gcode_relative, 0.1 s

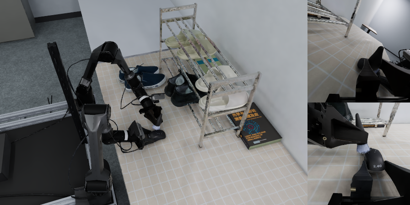R 271 -66 20, 92 2 -40, 3 -100 1, 51. L 323 -21 71, 22 -94 -27, -83 -33 45, 35. Camera 81 -788 1037, 19 67 -72, 96 -28 0

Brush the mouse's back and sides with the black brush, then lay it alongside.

T1 G91 G1 X0.0 Y0.0 Z0.0 A0.0 B0.0 C0.0 S10.7
T2 G91 G1 X-0.1 Y3.2 Z-1.8 A0.1 B-0.1 C-0.1 S0.0
